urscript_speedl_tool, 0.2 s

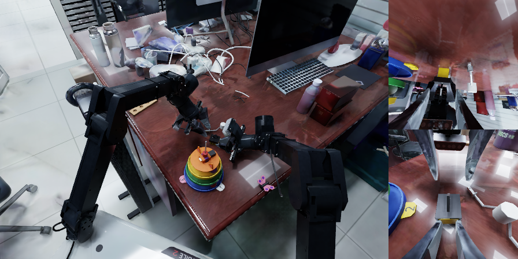R 105 644 490, -82 47 34, 38 -1 93, 21. L 48 594 516, 59 78 -21, 31 2 95, 43. Camera 654, 0 75 66, 100 0 0

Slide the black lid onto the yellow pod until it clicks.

speedl(in_tool([0.003, -0.008, -0.092, -0.03, -0.03, 0.04]), a=5) # right
rq_move(255) # right
speedl(in_tool([0.006, 0.006, -0.006, -0.02, 0.00, -0.01]), a=5) # left
rq_move(127) # left
